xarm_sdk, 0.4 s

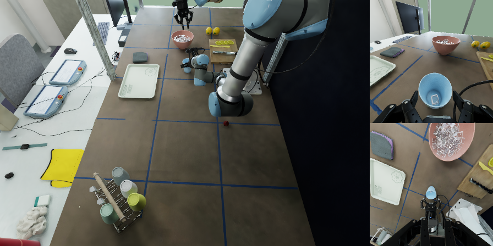R 425 -195 306, -17 39 -91, -91 -40 0, 35. L 403 -96 69, 31 -70 -65, -91 -41 0, 87. Camera 381 1110 1013, 2 -57 -82, -100 -3 -1
right.set_servo_cartesian([425.5, -195.4, 306.3, -179.9, 25.0, -66.1])
right.set_gripper_position(339)
left.set_servo_cartesian([403.0, -95.8, 69.1, -179.8, -49.8, -66.3])
left.set_gripper_position(848)

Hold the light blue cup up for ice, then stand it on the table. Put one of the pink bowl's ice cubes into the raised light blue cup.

right.set_servo_cartesian([425.4, -195.5, 306.3, -179.9, 25.0, -66.1])
right.set_gripper_position(334)
left.set_servo_cartesian([384.4, -52.6, 130.5, -179.6, -49.8, -66.3])
